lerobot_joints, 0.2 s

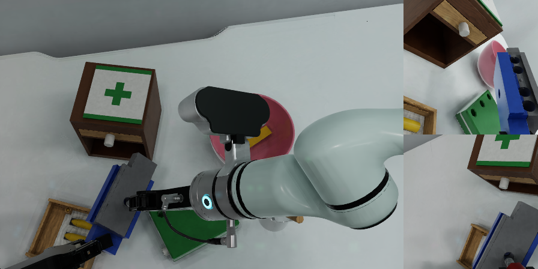R joints 71 80 -169 -111 26 32 -229, 303 39 181, 28 56 -78, 5 -82 -58, 22. L joints 4 -105 97 67 76 68 -131, 279 116 121, 33 -83 -44, -32 -54 77, 19. Camera 96 1 806, 42 -8 -90, -18 -98 0
{"right_j1.pos": 71.0, "right_j2.pos": 79.7, "right_j3.pos": -169.0, "right_j4.pos": -111.0, "right_j5.pos": 26.2, "right_j6.pos": 32.4, "right_j7.pos": -229.0, "right_grip.pos": 35, "left_j1.pos": 3.8, "left_j2.pos": -105.5, "left_j3.pos": 96.6, "left_j4.pos": 67.4, "left_j5.pos": 76.2, "left_j6.pos": 67.5, "left_j7.pos": -131.0, "left_grip.pos": 30}

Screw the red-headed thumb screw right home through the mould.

{"right_j1.pos": 70.6, "right_j2.pos": 83.7, "right_j3.pos": -168.2, "right_j4.pos": -104.7, "right_j5.pos": 30.0, "right_j6.pos": 30.8, "right_j7.pos": -234.5, "right_grip.pos": 0, "left_j1.pos": 3.8, "left_j2.pos": -105.4, "left_j3.pos": 96.6, "left_j4.pos": 67.3, "left_j5.pos": 76.1, "left_j6.pos": 67.5, "left_j7.pos": -130.9, "left_grip.pos": 0}
